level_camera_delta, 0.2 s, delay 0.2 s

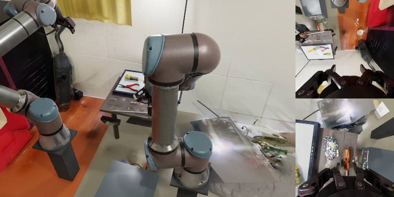R 19 907 940, -1 100 0, -13 0 -99, 52. L -426 516 1131, 14 89 44, -96 1 29, 87. Camera 938, 0 65 76, 100 0 0

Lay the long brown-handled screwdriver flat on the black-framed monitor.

R500507500500500500500 L500500500500500500501
